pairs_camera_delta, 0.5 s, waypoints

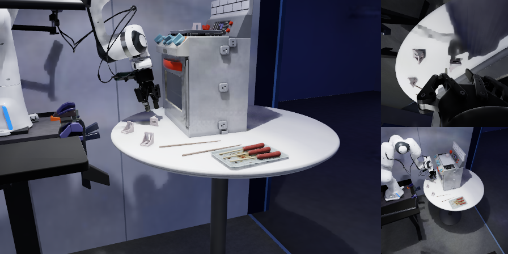R -163 -80 1272, 22 97 13, 50 -23 83, 59. Camera 367, 0 -96 -29

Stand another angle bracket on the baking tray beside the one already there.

position x=-8 y=+8 z=+10 rotation rx=+2.0 ry=-1.5 rz=-0.8 grip=+1
